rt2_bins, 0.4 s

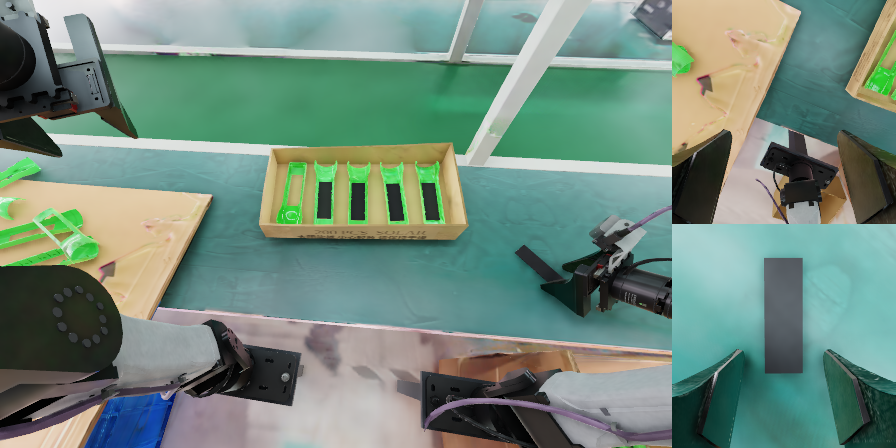R 240 -370 19, 55 53 -65, 69 -72 0, 64. L 233 367 312, 40 19 -89, 43 -90 0, 87. Camera 23 28 549, 46 8 -88, 13 -99 -2

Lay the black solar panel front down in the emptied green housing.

0 129 127 131 126 126 126 110 128 128 128 128 128 128 0
